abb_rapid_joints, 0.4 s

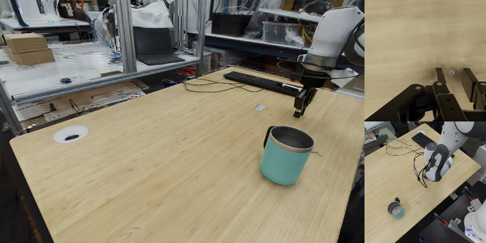R joints -14 31 5 -141 -20 174 14, 446 -37 17, 0 0 -100, 8 100 0, 26. Camera 314 746 360, 59 -62 -52, -71 -70 3
MoveAbsJ [-13.7,31.4,5.1,-141.5,-20.3,174.1,14.1], vmax, fine, tool0;
g_MoveTo 25.7;

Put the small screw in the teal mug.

MoveAbsJ [-13.7,32.0,5.0,-140.8,-20.4,174.1,14.1], vmax, fine, tool0;
g_MoveTo 25.8;
